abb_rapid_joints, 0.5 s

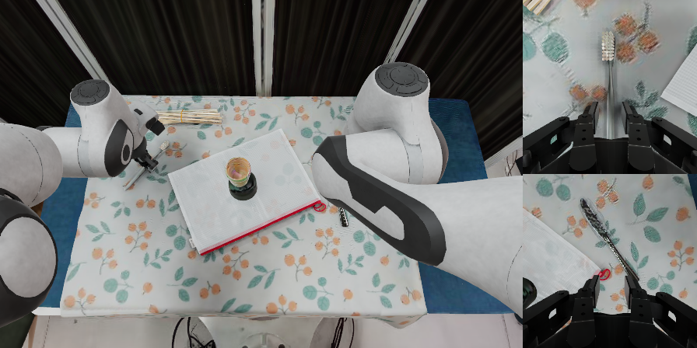R joints 14 3 -3 -135 0 137 -7, 495 -151 167, 0 -1 -100, -44 -90 1, 30. L joints 24 31 -13 -120 14 150 -8, 572 351 20, 0 1 -100, -59 -81 -1, 28. Camera 200 31 873, 38 1 -93, 2 -100 0
T_ROB_R: MoveAbsJ [13.9,2.7,-2.7,-134.7,0.0,137.2,-7.4], vmax, fine, tool0;
T_ROB_R: g_MoveTo 29.5;
T_ROB_L: MoveAbsJ [23.7,31.3,-13.1,-120.0,13.8,150.0,-8.1], vmax, fine, tool0;
T_ROB_L: g_MoveTo 27.9;

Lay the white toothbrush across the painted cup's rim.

T_ROB_R: g_MoveTo 29.6;
T_ROB_L: MoveAbsJ [23.7,31.3,-13.1,-120.0,13.9,150.0,-8.4], vmax, fine, tool0;
T_ROB_L: g_MoveTo 0.1;
